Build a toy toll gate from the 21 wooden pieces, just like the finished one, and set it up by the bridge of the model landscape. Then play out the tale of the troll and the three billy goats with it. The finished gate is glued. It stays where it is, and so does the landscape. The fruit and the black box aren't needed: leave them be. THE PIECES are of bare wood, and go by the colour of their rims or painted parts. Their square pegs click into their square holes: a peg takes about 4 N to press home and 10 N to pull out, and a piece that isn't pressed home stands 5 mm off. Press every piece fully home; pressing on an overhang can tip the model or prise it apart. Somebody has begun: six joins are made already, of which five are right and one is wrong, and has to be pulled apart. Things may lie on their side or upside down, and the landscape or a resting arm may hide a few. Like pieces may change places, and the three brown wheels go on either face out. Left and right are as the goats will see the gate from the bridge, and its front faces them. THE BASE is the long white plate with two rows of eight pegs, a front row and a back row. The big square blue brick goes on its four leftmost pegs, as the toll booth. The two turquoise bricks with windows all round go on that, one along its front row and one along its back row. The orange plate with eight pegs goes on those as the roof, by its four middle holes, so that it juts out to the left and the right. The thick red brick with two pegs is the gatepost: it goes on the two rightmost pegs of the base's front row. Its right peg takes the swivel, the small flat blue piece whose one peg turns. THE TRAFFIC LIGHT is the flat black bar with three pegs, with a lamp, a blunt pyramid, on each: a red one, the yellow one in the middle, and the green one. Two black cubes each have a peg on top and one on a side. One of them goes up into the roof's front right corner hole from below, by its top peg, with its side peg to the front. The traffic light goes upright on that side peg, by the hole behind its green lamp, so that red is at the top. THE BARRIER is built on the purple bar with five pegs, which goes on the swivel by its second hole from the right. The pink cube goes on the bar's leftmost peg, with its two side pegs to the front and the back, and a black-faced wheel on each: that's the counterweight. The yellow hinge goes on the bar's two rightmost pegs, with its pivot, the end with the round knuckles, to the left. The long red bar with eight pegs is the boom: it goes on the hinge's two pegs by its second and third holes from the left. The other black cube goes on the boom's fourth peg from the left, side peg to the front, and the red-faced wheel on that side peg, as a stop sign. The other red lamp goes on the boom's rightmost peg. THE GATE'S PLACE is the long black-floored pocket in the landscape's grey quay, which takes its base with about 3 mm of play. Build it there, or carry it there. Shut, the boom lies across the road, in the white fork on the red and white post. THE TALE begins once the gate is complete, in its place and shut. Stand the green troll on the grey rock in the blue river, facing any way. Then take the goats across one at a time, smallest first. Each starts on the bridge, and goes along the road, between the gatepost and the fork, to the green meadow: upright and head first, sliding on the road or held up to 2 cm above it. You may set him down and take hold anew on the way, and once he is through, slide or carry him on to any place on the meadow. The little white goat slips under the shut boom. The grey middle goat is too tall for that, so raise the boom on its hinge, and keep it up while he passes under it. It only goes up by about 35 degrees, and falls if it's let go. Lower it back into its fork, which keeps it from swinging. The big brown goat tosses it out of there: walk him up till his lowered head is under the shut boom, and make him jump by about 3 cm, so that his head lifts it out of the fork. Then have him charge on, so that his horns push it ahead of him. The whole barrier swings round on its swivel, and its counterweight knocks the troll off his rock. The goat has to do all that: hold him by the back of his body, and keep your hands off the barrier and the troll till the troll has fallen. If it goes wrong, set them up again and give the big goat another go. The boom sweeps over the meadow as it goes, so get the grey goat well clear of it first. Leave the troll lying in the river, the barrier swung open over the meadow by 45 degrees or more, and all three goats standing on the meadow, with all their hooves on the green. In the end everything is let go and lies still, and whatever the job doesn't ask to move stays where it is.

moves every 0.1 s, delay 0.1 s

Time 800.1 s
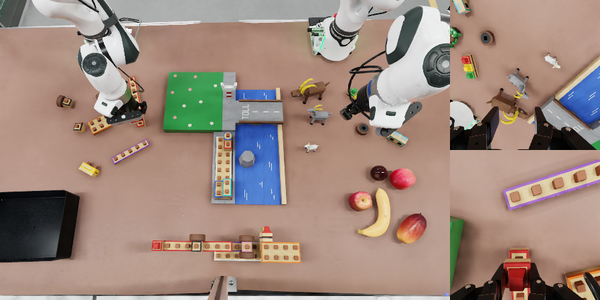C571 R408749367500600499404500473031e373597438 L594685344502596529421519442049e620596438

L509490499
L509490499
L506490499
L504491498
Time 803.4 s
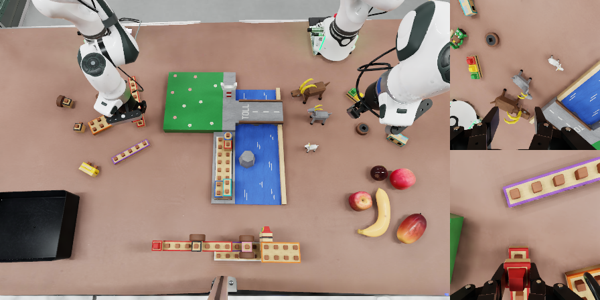C571 R408749368501600500404501473031e373597438 L597682344501596529422519440049e621596439

R503517498
R503518497
R503516497
R504514497
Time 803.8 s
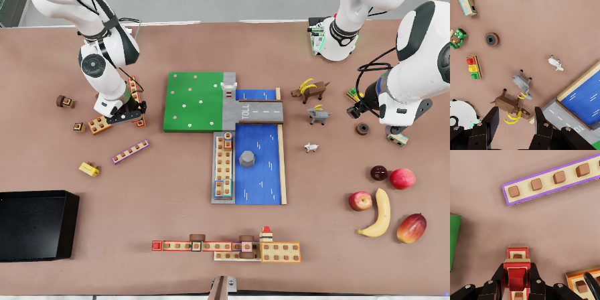C571 R407751368501600500404501473031e374597437 L597682344501596529422519440049e621596439

R504512497
R504510497
R504510497
R504510497
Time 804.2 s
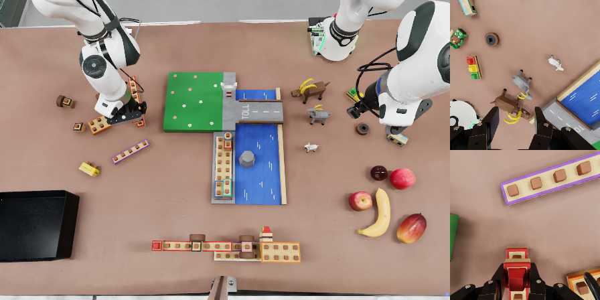C571 R407752368501600500404501473031e375598436 L597682344501596529422519440049e621596439

R504509497
R503507497
R503504496
R502501496
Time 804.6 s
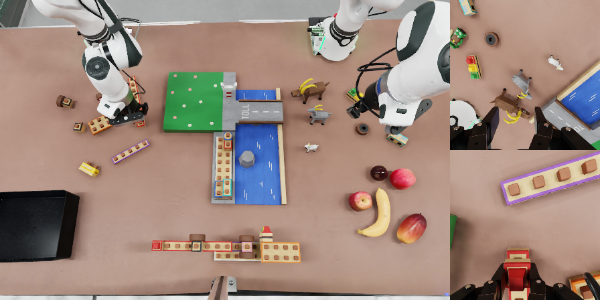C571 R408754368500600500404500472031e376598435 L597682344501596529422519440049e621596439

R502498498
R501498500
R500498502
R500498502
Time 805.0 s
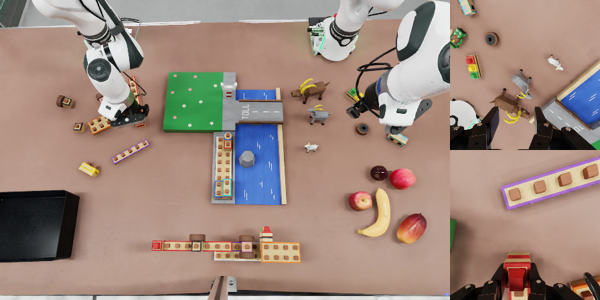C571 R408755367499600500404499472031e378599434 L597682344501596529422519440049e621596439

R499498502
R499498502
R499498502
R499498502
R499498502
R499498502
R499499502
hold
R500500502
hold
hold
R499501502
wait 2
R500501501
hold
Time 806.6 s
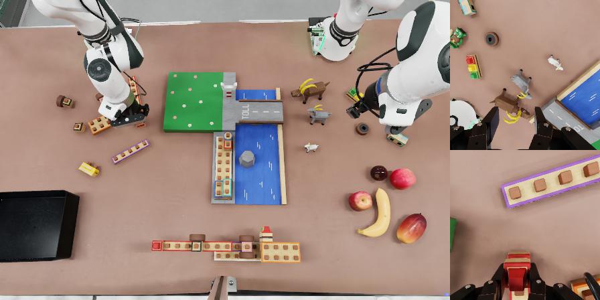C571 R408755367499600500404499473031e378599434 L597682344501596529422519440049e621596439

hold
R500501499
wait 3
R500502499
R500502499
R500502499
R500503499
R500504499
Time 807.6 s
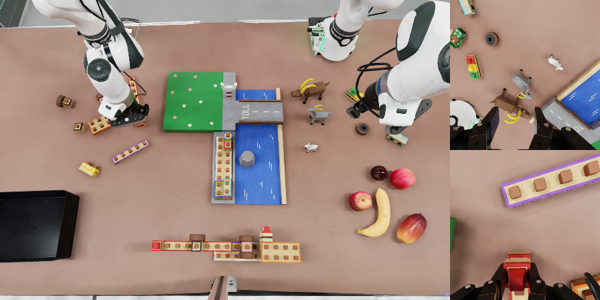C571 R408755368500600500404500473031e378599434 L597682344501596529422519440049e621596439

R500505499
R500507499
R500507499
R500506498
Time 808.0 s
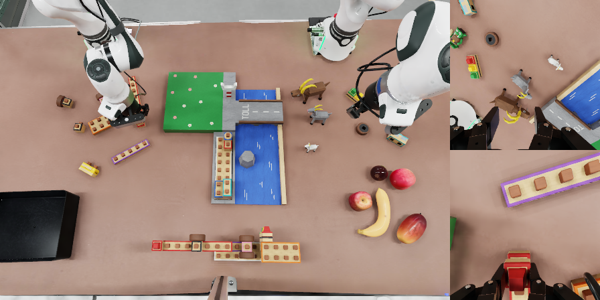C571 R408755368500600500404500473031e378599434 L597682344501596529422519440049e621596439

R500506498
R501505498
R501505498
R501505498
R501504498
R501503498
